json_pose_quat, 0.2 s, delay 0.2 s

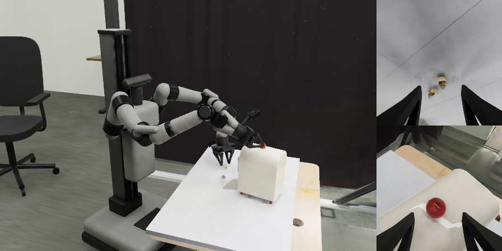R 700 -12 242, 51 67 -54, 80 -60 1, 54. L 475 140 25, 24 -11 -97, 42 91 0, 44. Base. Camera 1171 -1186 764, -54 77 -34, 82 57 0
{"right": {"position": [0.700, -0.012, 0.242], "rotation": [0.209, -0.785, -0.395, -0.429], "gripper": 0.054}, "left": {"position": [0.475, 0.140, 0.025], "rotation": [0.128, 0.212, 0.968, -0.028], "gripper": 0.044}, "base": [0.000, 0.000, 0.000]}

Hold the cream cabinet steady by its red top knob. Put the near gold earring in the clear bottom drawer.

{"right": {"position": [0.712, 0.009, 0.228], "rotation": [0.213, -0.786, -0.394, -0.426], "gripper": 0.036}, "left": {"position": [0.475, 0.141, 0.014], "rotation": [0.129, 0.215, 0.968, -0.029], "gripper": 0.028}, "base": [0.000, 0.000, 0.001]}
